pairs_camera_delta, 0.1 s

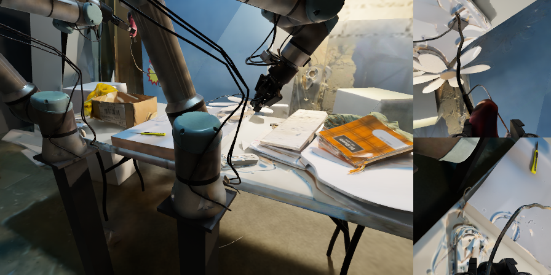R 169 -109 750, -47 69 56, -15 -69 71, 30. L -375 -537 1093, 66 19 73, -53 -57 63, 41. Camera 437, 0 -92 -39

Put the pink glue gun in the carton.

R: position x=+0 y=+0 z=+0 grip=-30 | L: position x=-65 y=-9 z=-32 rotation rx=+11.8 ry=-2.6 rz=+1.0 grip=-40
